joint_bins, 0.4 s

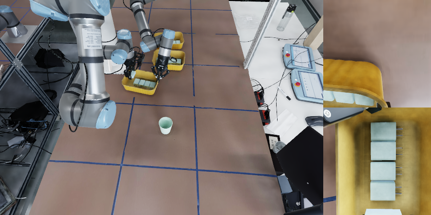R joints 7 -83 126 -89 95 -263, 177 -219 85, 0 0 -100, -21 -98 0, 62. L joints -23 -158 -46 -143 -123 191, 354 -232 56, -20 -53 -82, 97 -21 -11, 8. Camera 440 -1126 1017, -4 57 -82, 100 6 -1

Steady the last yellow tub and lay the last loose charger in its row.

123 128 119 137 125 131 127 128 128 128 128 128 128 0
